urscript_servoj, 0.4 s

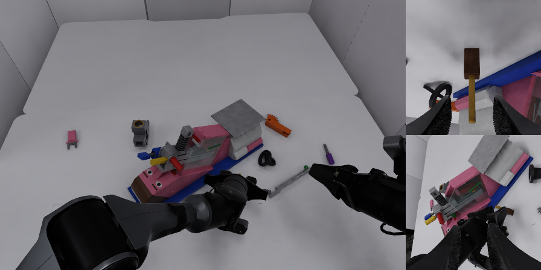R joints 9 46 -28 44 22 2, 249 -192 266, 75 46 -47, -3 -70 -72, 24. L joints -58 124 -78 80 26 78, 363 -82 67, 66 -28 -70, 39 92 1, 36. Camera 7 37 688, 63 -5 -77, -8 -100 0
servoj([0.1579, 0.7997, -0.4959, 0.7739, 0.3919, 0.0270]) # right
rq_move(194) # right
servoj([-1.0074, 2.1575, -1.3572, 1.3900, 0.4489, 1.3691]) # left
rq_move(163) # left

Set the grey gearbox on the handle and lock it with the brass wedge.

rq_move(193) # right
servoj([-0.9831, 2.2074, -1.4012, 1.4239, 0.4184, 1.3482]) # left
rq_move(162) # left
